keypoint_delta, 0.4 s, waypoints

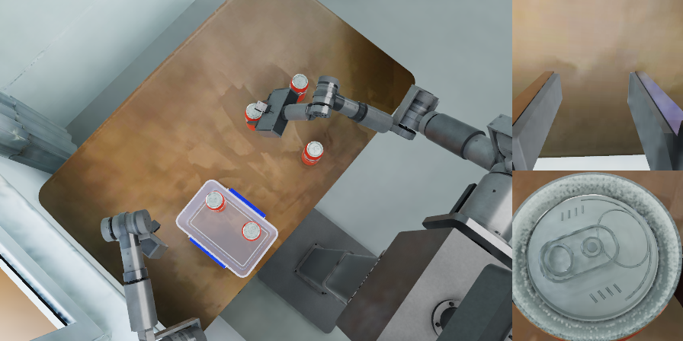R -7 1159 429, -60 76 26, 40 0 92, 65. L -324 1164 15, 7 100 -6, 79 -10 -60, 33. Camera 1316, 0 98 20, 100 0 0

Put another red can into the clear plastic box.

R480430418512498522471498450 L503499503496500502503499497
